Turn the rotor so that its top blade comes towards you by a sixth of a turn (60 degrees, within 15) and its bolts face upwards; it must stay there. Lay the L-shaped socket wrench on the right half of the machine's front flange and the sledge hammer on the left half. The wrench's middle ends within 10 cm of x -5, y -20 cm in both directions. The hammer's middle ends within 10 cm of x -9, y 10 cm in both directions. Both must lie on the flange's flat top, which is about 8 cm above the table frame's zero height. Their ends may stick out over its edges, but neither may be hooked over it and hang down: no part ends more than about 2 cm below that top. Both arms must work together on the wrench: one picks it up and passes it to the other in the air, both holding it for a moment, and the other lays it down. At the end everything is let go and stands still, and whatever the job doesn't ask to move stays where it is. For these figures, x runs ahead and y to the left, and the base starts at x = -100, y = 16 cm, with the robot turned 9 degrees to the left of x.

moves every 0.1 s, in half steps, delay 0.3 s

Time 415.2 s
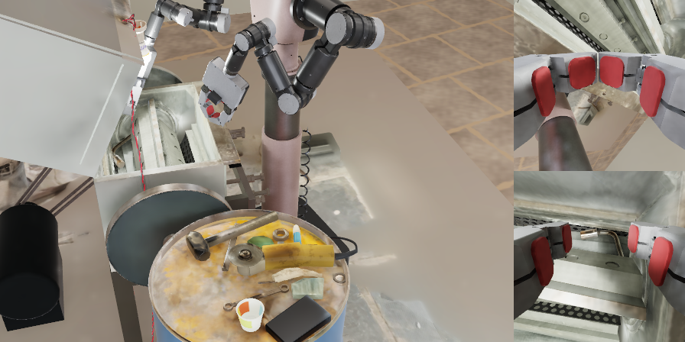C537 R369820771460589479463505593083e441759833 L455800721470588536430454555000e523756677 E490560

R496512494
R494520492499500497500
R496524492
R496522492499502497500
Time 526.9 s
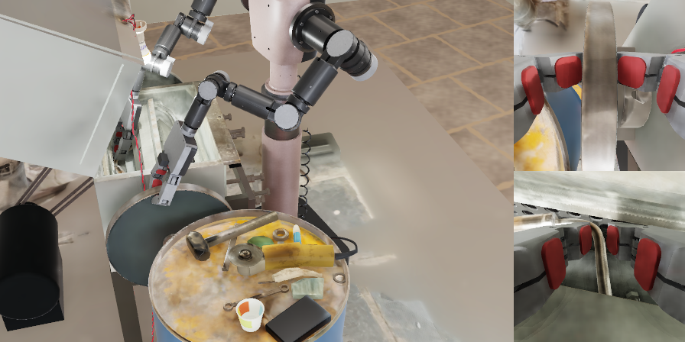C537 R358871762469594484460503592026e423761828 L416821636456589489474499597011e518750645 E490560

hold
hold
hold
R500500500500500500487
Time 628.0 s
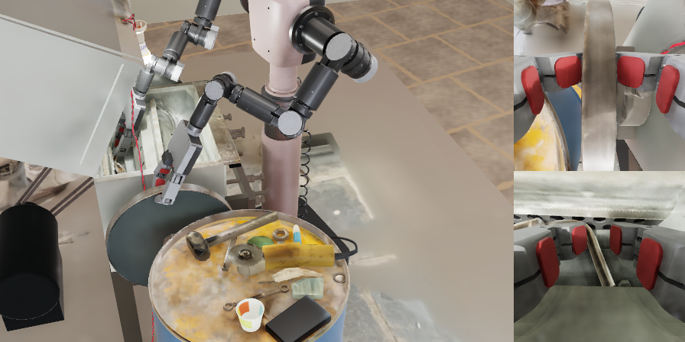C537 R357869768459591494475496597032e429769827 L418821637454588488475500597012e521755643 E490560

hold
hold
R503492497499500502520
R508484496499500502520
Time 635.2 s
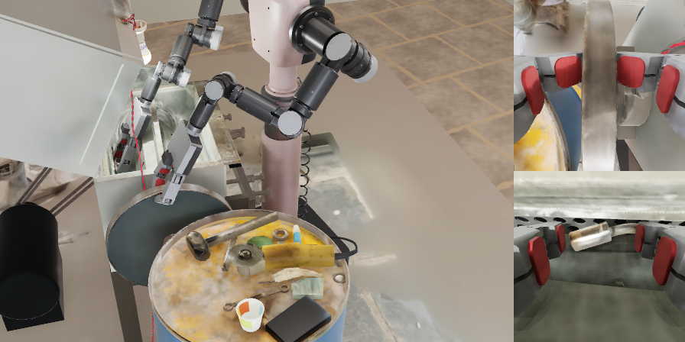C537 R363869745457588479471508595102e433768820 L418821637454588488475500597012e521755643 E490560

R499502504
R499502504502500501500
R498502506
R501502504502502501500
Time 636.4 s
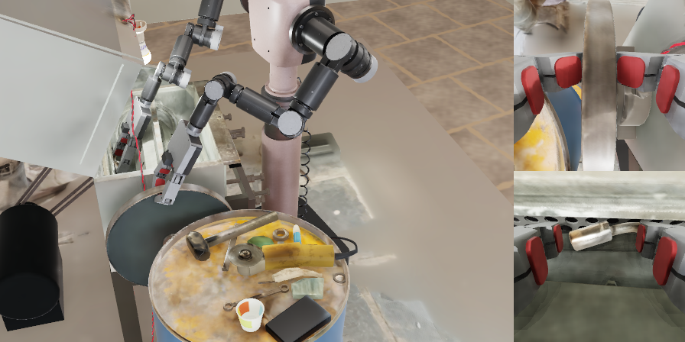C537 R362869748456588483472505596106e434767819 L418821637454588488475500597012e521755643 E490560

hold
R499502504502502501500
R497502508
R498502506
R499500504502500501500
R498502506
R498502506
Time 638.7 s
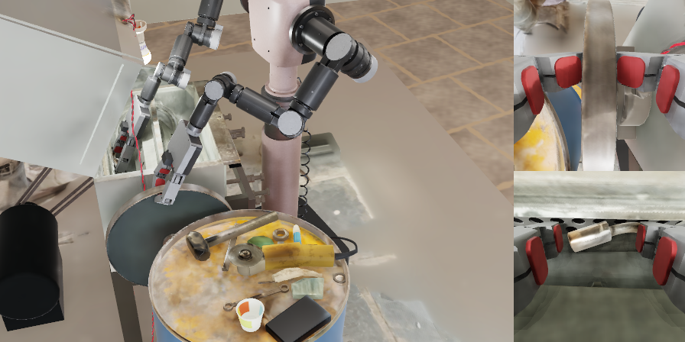C537 R361869752455589488475501597106e433766818 L418821637454588488475500597012e521755643 E490560

R497500508502500501500
R498500506
R498502506
R498502506502502501500
R498502506
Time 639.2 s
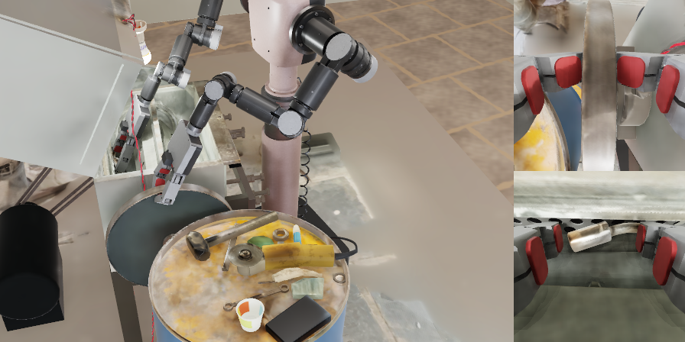C537 R360869753455589488475500597106e433766819 L418821637454588488475500597012e521755643 E490560

R499500504
R499500504
R499502504
R499502504502500501500
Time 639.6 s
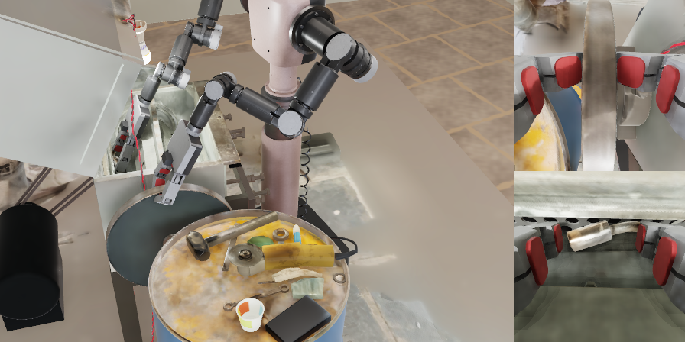C537 R360870755455589490476499597106e433766819 L418821637454588488475500597012e521755643 E490560

R498502506
R499500504
R499500504502502501500
R498502506
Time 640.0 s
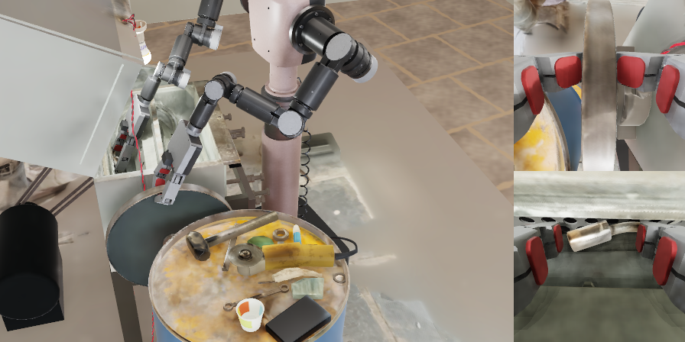C537 R360870755455589490476499597106e433767819 L418821637454588488475500597012e521755643 E490560

R499502504
R499502502
hold
hold
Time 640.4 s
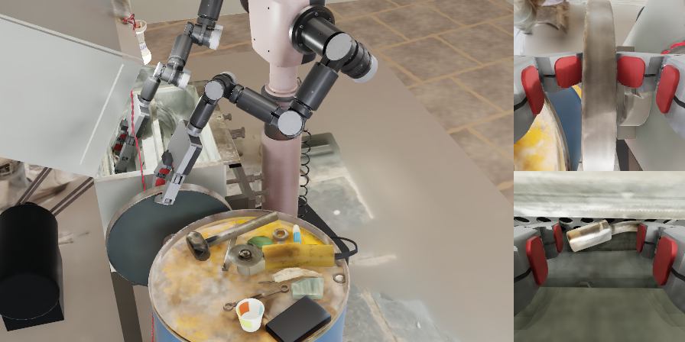C537 R360870757455589491477498597106e433766819 L418821637454588488475500597012e521755643 E490560

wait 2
R499500502
R499500504502500501500
R499502504
R499500504
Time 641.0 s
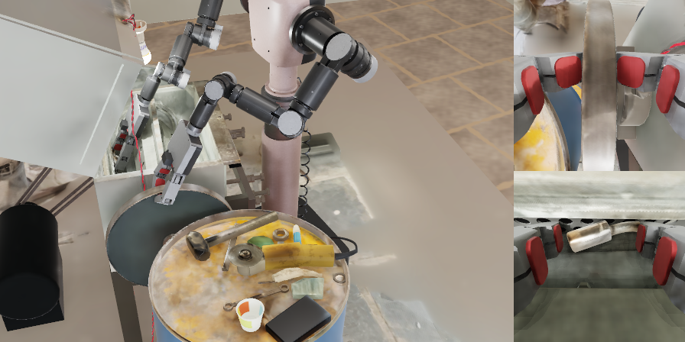C537 R359870757454589491477498597106e433767819 L418821637454588488475500597012e521755643 E490560

R501500504
R498502506502502501500
R499502504
R499500504
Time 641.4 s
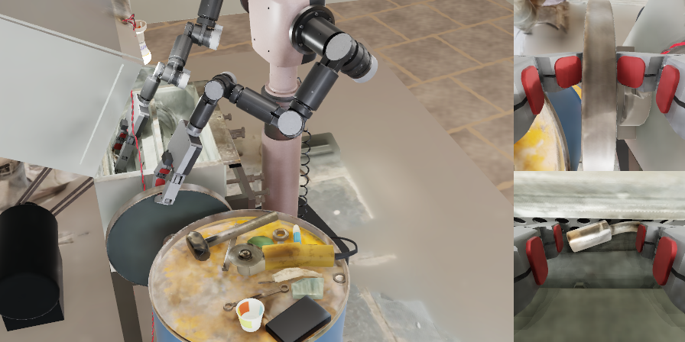C537 R359870758454589492477497597106e433767819 L418821637454588488475500597012e521755643 E490560

R499500504
R499500504
R499502504502500501500
R499502504
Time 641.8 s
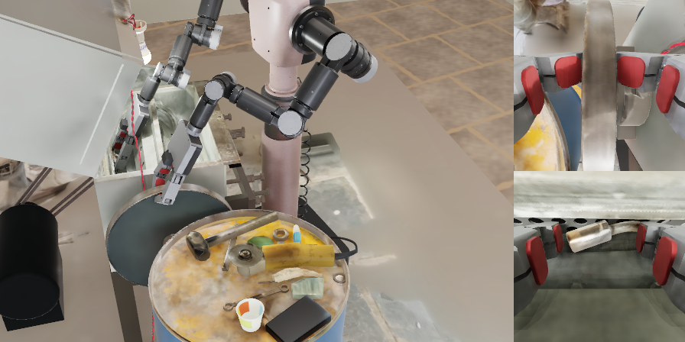C537 R359870759454588493478496597106e433766819 L418821637454588488475500597012e521755643 E490560

hold
hold
hold
hold
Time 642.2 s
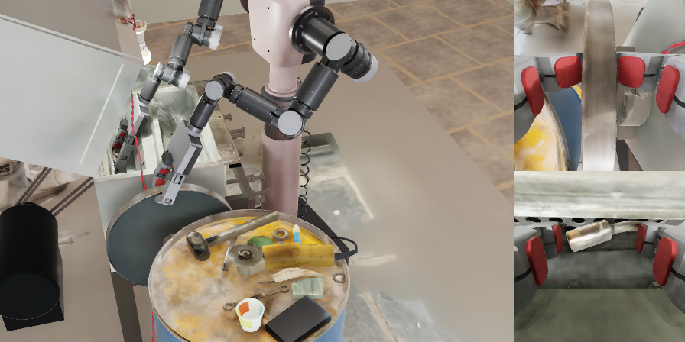C537 R359870760454588494478495597106e433767819 L418821637454588488475500597012e521755643 E490560

R499500502
R501502504502502501500
hold
R499500502
R497500503
hold
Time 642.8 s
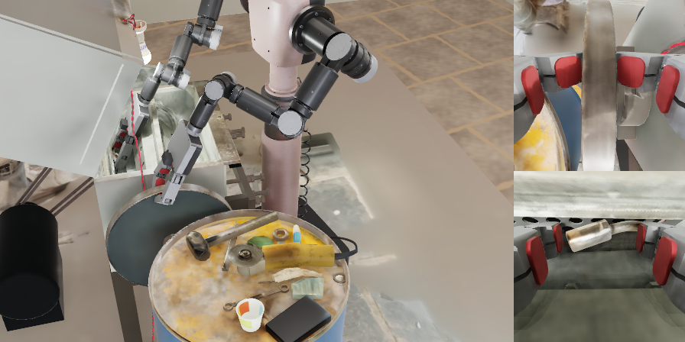C537 R358870761453588495478494597106e433766819 L418821637454588488475500597012e521755643 E490560

R499500502
R499500504502500501500
R499502504
hold
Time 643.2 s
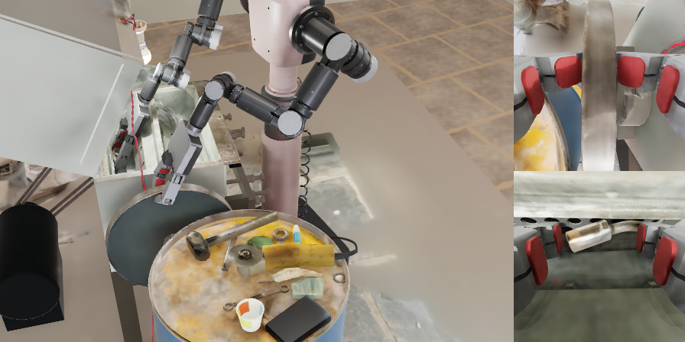C537 R358870761453588495479494597106e433766819 L418821637454588488475500597012e521755643 E490560

hold
hold
hold
R499500502
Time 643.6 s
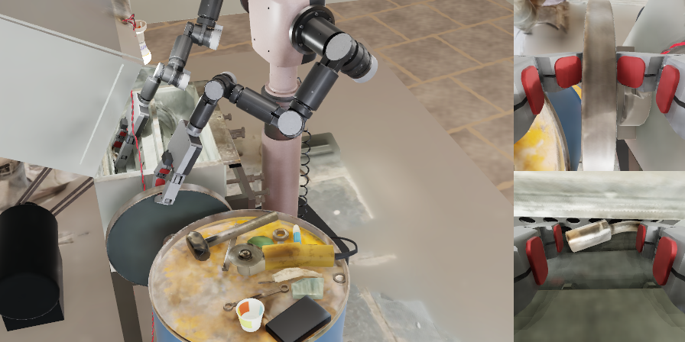C537 R358870761453588496478493597106e433766819 L418821637454588488475500597012e521755643 E490560

R499500504
hold
R501502504
R501500504
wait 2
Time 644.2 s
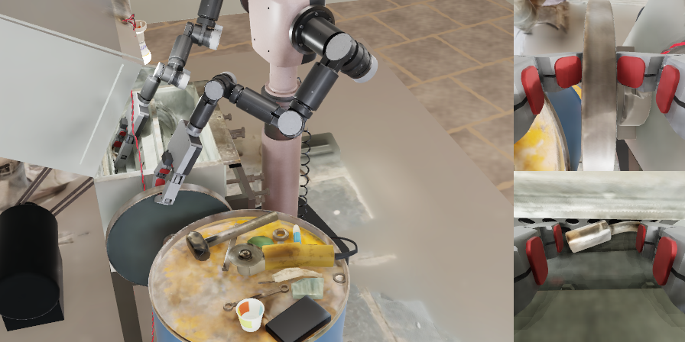C537 R358870762453588496479494597106e433767819 L418821637454588488475500597012e521755643 E490560

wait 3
R499502502
R499502504
hold
R499500502
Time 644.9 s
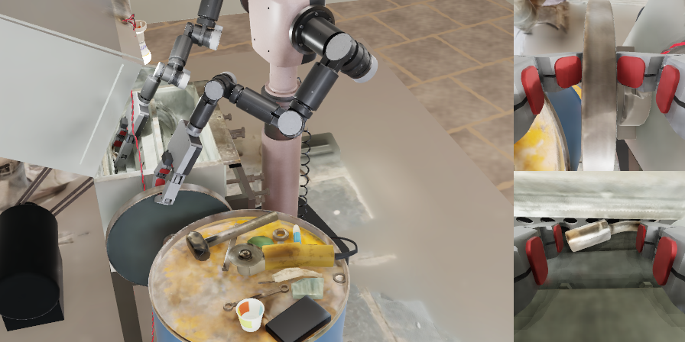C537 R358870762453588496479493597106e433767820 L418821637454588488475500597012e521755643 E490560

R499500504
hold
hold
hold
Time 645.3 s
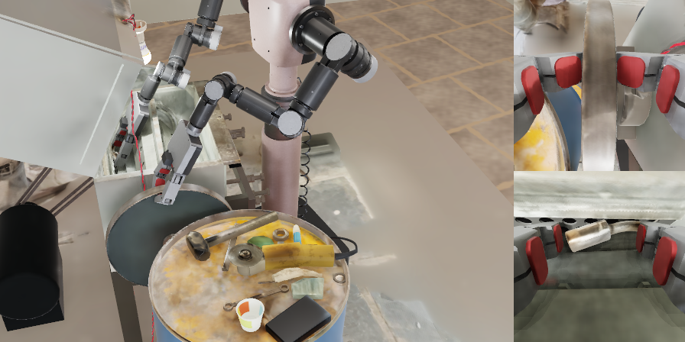C537 R358870763453588496479493597106e433768821 L418821637454588488475500597012e521755643 E490560

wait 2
R499500502
R499500504
R499502502
R499502502
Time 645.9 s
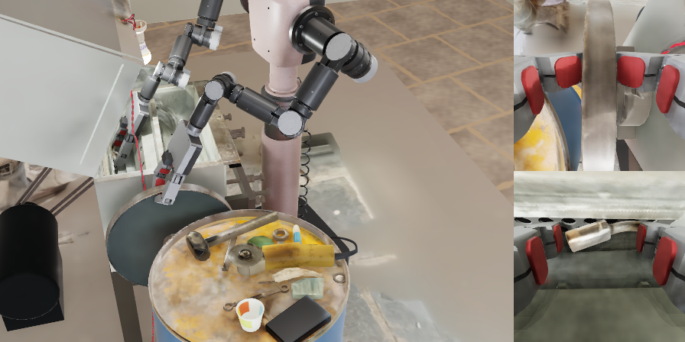C537 R358870763453588495478494597106e433768821 L418821637454588488475500597012e521755643 E490560

R499502504
hold
hold
hold
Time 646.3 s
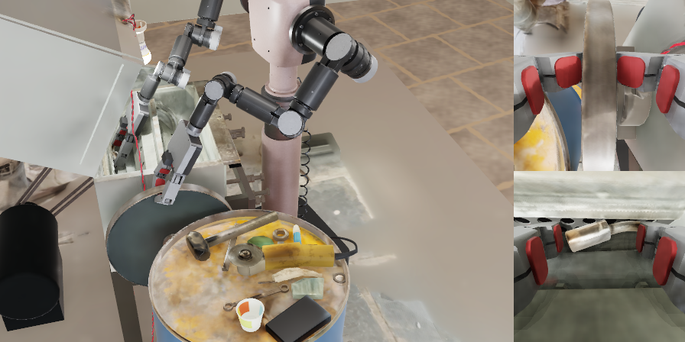C537 R358870763453588495478494597106e433768822 L418821637454588488475500597012e521755643 E490560

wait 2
R499500502
R499500504
hold
R499500504
R499500504
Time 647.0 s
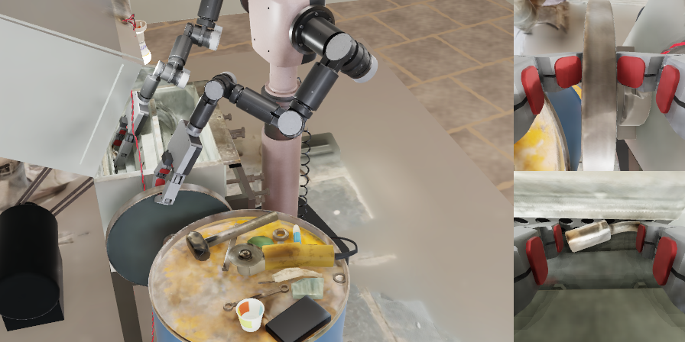C537 R357870764453588495478494597106e433769822 L418821637454588488475500597012e521755643 E490560

hold
hold
hold
hold
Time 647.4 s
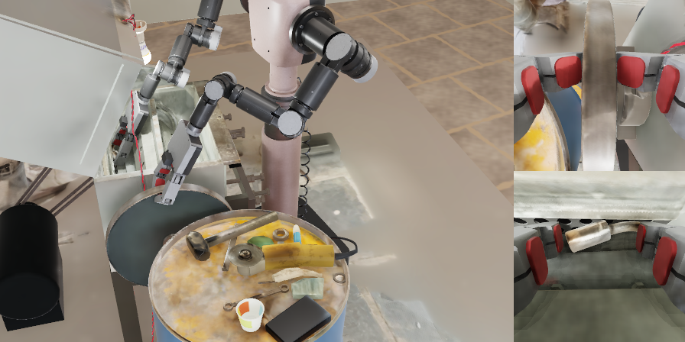C537 R357870765453588495479494597106e432769823 L418821637454588488475500597012e521755643 E490560

hold
R499502502
R499500504
hold
R499502502
R499502504
hold
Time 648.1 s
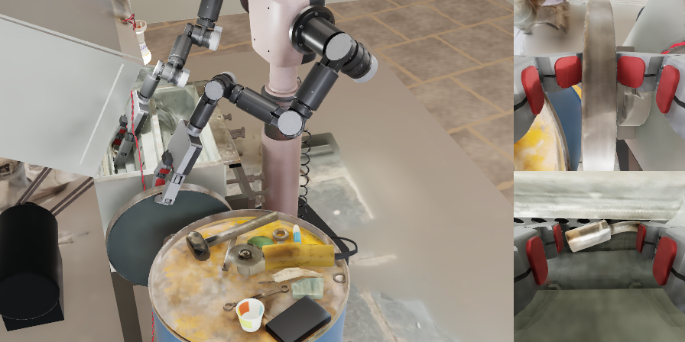C537 R357870765453588496478493597106e432770824 L418821637454588488475500597012e521755643 E490560

hold
hold
hold
R501500503502502501500
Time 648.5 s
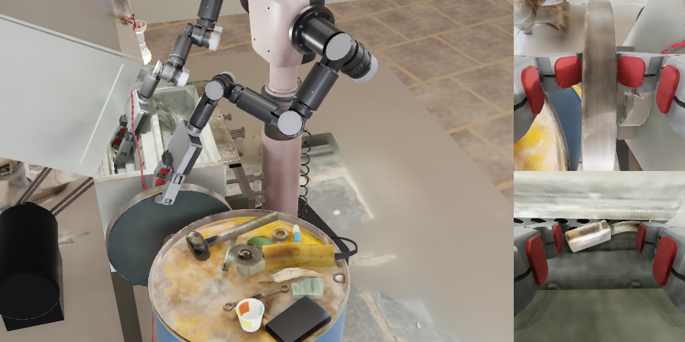C537 R357870766453588495478494597106e432770824 L418821637454588488475500597012e521755643 E490560

R501500503504502501500
R501500503
R501498504504502499500
Re501490485
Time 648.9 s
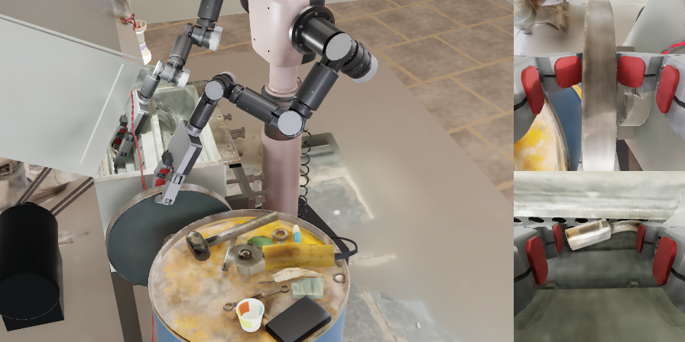C537 R357870766453588497479492597106e432770824 L418821637454588488475500597012e521755643 E490560

hold
hold
hold
R499500502
